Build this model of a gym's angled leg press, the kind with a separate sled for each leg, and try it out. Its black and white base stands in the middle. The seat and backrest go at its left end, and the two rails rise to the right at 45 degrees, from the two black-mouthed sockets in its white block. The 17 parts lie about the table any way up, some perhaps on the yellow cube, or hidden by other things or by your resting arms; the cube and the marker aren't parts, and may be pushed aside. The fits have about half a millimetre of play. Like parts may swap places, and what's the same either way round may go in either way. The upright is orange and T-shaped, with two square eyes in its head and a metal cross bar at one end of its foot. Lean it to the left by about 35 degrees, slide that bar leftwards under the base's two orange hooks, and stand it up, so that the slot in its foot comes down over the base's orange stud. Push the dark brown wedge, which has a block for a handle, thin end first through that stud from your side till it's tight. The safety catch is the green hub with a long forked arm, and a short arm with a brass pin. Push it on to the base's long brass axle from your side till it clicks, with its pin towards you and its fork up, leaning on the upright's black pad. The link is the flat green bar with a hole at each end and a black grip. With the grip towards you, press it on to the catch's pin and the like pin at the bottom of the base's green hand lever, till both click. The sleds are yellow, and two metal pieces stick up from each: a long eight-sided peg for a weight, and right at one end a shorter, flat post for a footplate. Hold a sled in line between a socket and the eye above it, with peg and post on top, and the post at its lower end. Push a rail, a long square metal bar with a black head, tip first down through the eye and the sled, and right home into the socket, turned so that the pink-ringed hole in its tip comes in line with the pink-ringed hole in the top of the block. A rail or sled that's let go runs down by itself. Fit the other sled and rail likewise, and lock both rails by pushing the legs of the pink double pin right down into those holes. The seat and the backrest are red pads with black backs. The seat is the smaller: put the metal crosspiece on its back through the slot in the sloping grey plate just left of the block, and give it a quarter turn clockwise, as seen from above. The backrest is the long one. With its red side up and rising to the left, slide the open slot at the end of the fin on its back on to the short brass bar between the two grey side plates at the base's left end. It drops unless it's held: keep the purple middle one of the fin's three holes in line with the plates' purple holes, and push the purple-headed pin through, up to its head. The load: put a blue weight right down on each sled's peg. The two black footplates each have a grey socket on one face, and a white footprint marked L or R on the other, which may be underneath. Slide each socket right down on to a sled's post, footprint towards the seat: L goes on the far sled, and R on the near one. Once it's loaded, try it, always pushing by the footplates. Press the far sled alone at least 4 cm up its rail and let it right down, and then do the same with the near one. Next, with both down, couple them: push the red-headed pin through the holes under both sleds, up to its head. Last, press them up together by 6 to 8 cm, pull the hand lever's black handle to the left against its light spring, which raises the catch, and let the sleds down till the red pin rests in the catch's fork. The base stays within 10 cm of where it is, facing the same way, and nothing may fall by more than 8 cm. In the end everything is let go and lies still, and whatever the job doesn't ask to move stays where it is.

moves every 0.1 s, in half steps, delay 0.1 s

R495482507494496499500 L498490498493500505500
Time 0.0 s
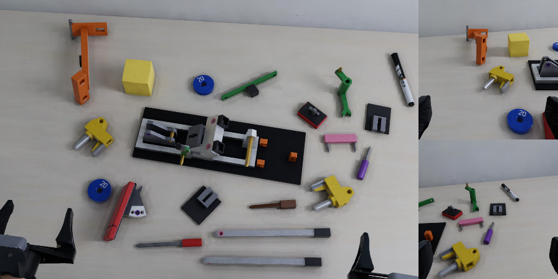C566 R579693288514524596599504485100 L426697302509525596599506489100

R491464513490492499500 L496482498487500508500
R485440530486488498500 L494470499479500513500
R485426542484488498500 L492464501474500515500
R485430544485488496500 L494466503474502515500
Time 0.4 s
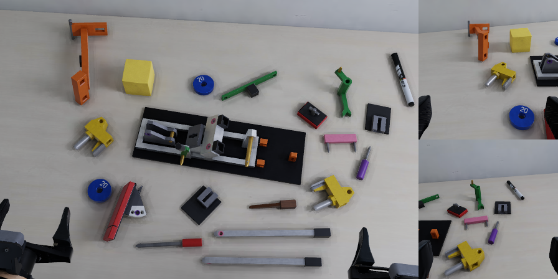C566 R578688290510531595599503489100 L425693301507532594599509489100

R484438552485488496460 L495466505474502515500
R483446560483486496460 L495468507472504515500
R482448569483486496460 L495468509470504516500
R479454575485484496472 L495468513469504514500
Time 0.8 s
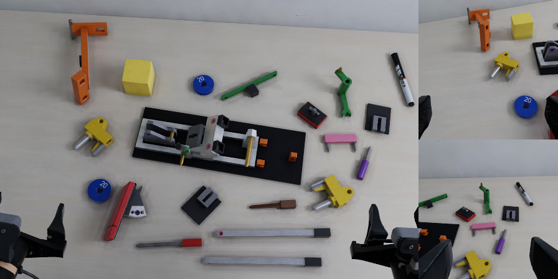C566 R575678299504539592600500495060 L425687302506546588598516486100

R477462579485484496485 L496470515469504514500
R477468579485486496500 L496470517471506513500
R475478581485486496500 L500474516473510509500
R474484584485486496500 L504478518475512507500
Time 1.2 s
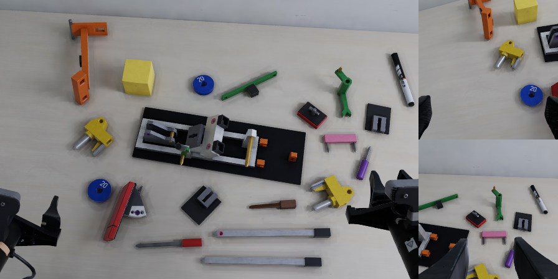C566 R571672311497548588600499504039 L423681304502560580596521482100

R472490584485486494500 L508482517477512507500
R470496584487486495500 L506484515478510505500
R468502584487486495500 L502488514480506504500
R468506584487486495500 L502490514482506504500
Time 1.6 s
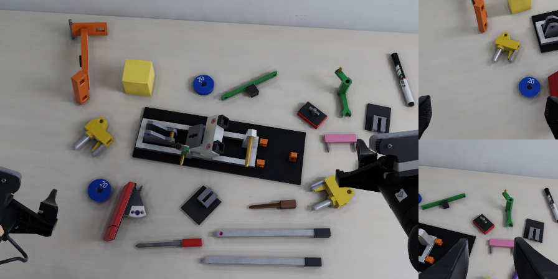C566 R567672325492556583599498511039 L424678307504569572594522474100

R463512583489486495500 L503494512486504502500
R463518581490488497500 L501496510488504501500
R463522579490488497500 L501496508490504503500
R463526577490488497500 L503498506494502503500
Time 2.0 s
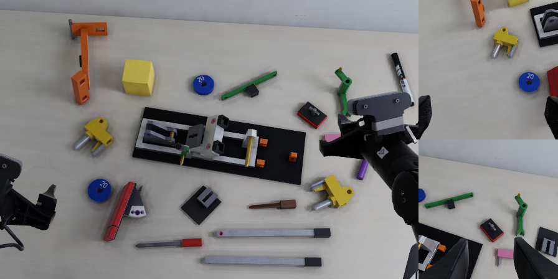C566 R561676338487562577598498518039 L424676308504574567593522471100

R460530573491488495500
R460534571491488495500
R460540569492488497500
R460542567492488497500
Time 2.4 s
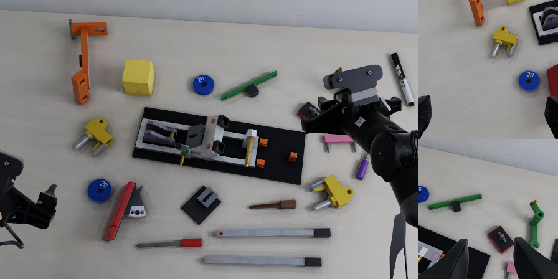C566 R555682350484567572597498524039 L424676308504575566593522470100

R461544565492488497500
R459548561492488497500
R458552557492488497500
R458554555492488497500
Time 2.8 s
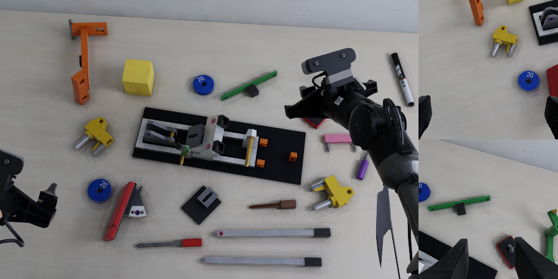C566 R549691360481572567595498530039 L424676309504575566593522470100

R458556551492488497500
R458558549492488497500
R457560545492488497500
R457562541492488497500
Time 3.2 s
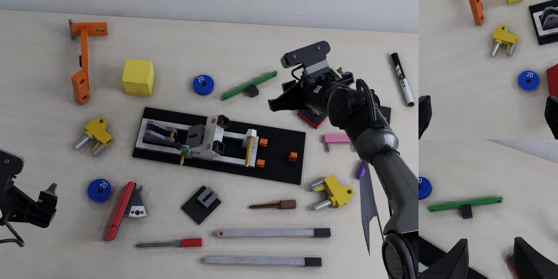C566 R542701368478576561593498536039 L424676309504575566593522470100

R456566539494488497500
R460562535494490499500
R463558531494490499500
R467550528496492498500
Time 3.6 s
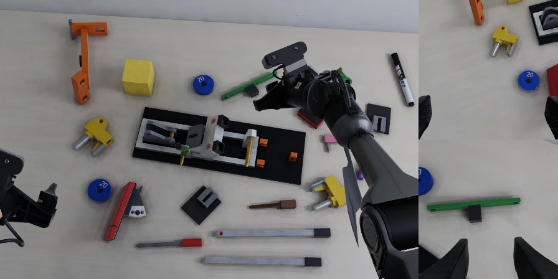C566 R536713373476580556591499541039 L424676309504575566593522470100

R473542523498492498500
R480526516498494498500
R483520512
R483516512500496500500
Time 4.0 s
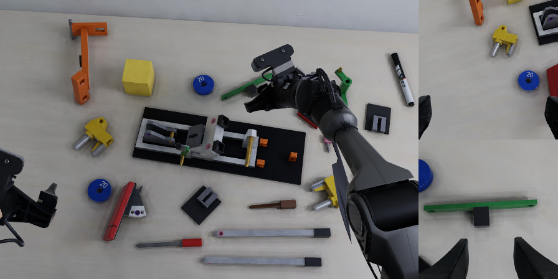C566 R532721376475581552590500544039 L424676309504575566593522470100

R485516512
R487516512500496500500
R487512512
R487510512502496500500
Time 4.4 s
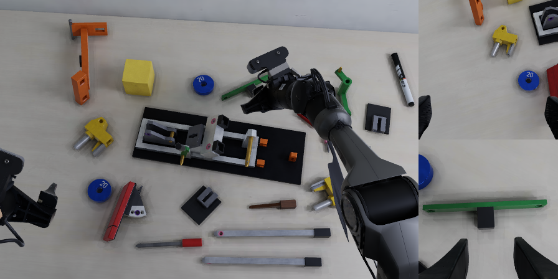C566 R531725377474582551589500545039 L424676309504575566593522470100

R487508510
R489508509502496500500
R491504509
R493498509
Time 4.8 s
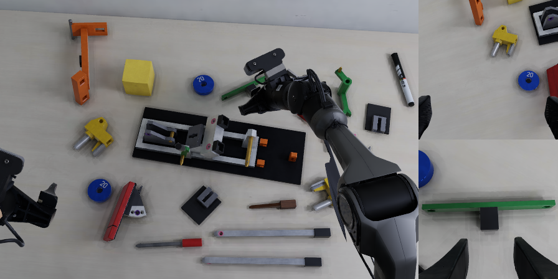C566 R530727377474583550589500546039 L424676309504575566593522470100

R495494509
R495494509
R495494509
R495494507
R495494507
R495494507
R497494506
R497494506
R497494506
R497494506
R497494506
R497494506
R497496506
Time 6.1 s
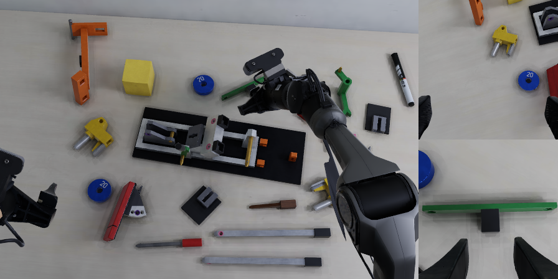C566 R529727378474582550588500547039 L424676309504575566593522470100

R498498504
hold
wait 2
R495512509
R492524515498498500500
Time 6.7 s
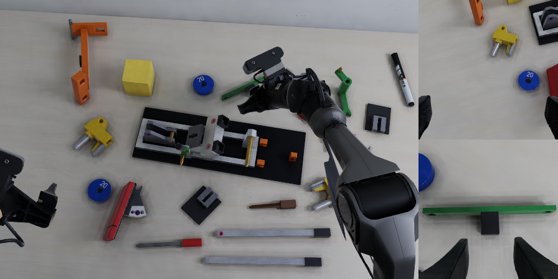C566 R529727378473582550588500547039 L424676309504575566593522470100

R492522515
R493522513
R493522509
R495516505
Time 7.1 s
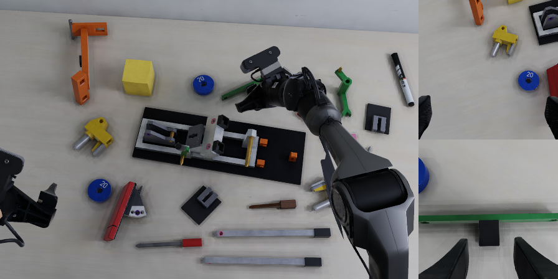C566 R528731381473582550588500547039 L424676309504575566593522470100

R495516505
R495514505
R495514507
R495514505
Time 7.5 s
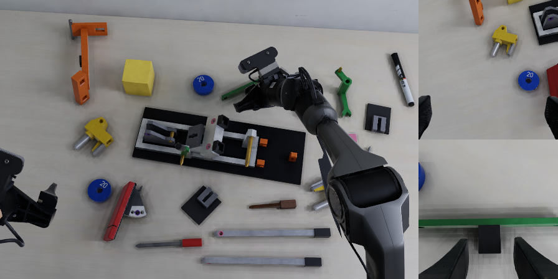C566 R527733383473582550588500547039 L424676309504575566593522470100

R495514507
R495514507
R496510502
R498506498
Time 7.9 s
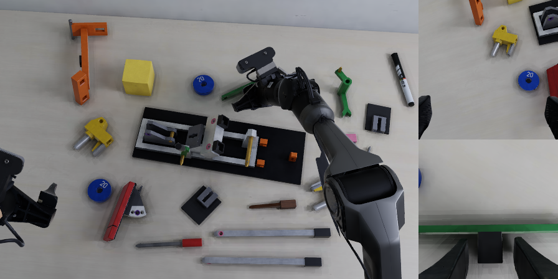C566 R526735384473582550588500548039 L424676309504575566593522470100

R500502498498500500461
R500500498498500500461
R502500498498500500477
R502502496498500500481
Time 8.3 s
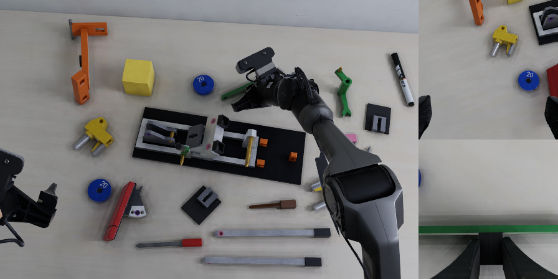C566 R526736384473582550588500548019 L424676309504575566593522470100

R502502496498500500481
R500502496498500500481
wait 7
R500478498
R500456498
R487422493502498502490
R475392491509498505490
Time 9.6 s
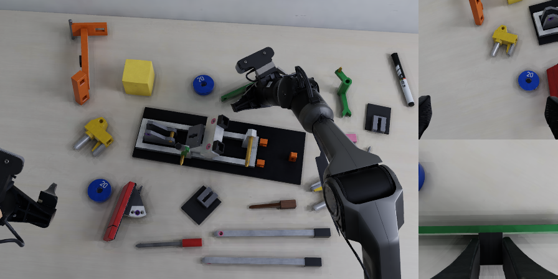C566 R525735383472583548588502548019 L424676309504575566593522470100

R440382485513496511490
R411390476512496515490
R400428470506494515490
R404458469502494514490
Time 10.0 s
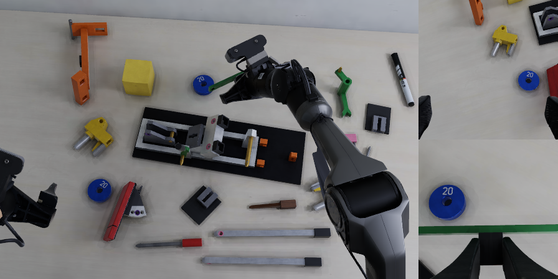C566 R516719380467580550586504550019 L424676309504575566593522470100

R412472472502496514490
R440476485503498510490
R440476487505498511490
R434476488506498513490
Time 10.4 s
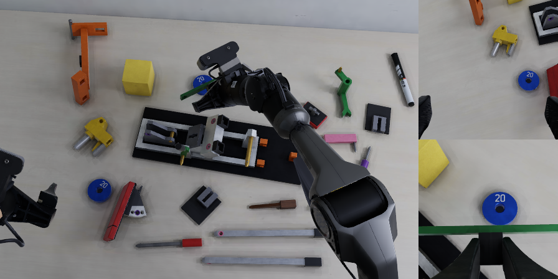C566 R502718374461579547584509554019 L424676309504575566593522470100

R420476485506498515490
R437480491505498511490
R433482492507498511490
R426486491509496511490
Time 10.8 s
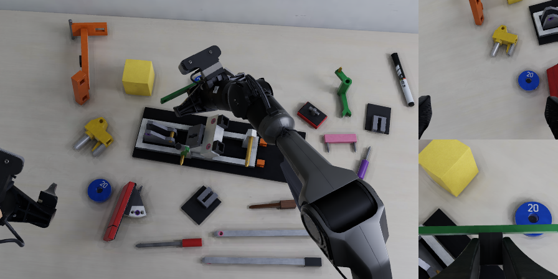C566 R491716371456576547582513556019 L424676309504575566593522470100

R418484490512496513490
R439484493509498511490
R433482492512496513490
R426480491514496512490
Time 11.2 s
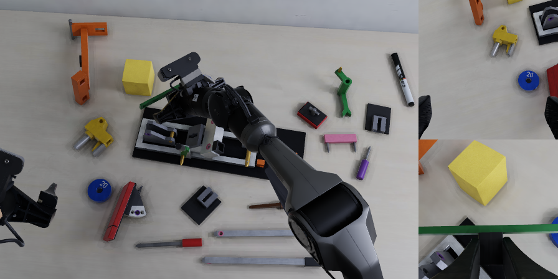C566 R480716368451573548579515559019 L424676309504575566593522470100

R418476492516494514490
R439480495512496513490
R434480488513496511490
R427478482516494512490
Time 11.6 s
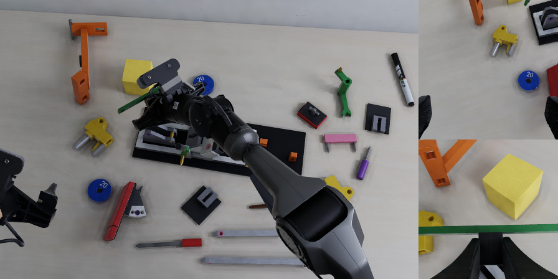C566 R469714365445568549576516562019 L424676309504575566593522470100

R419478481518492512490
R440478489513494511490
R441484479511492507490
R438488467511490505490
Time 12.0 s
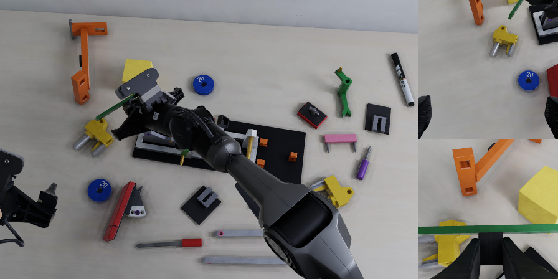C566 R458714361440563550573516567019 L424676309504575566593522470100

R431490462511488505490
R448490472508492503490
R449494464508490501490
R451498458506488499490
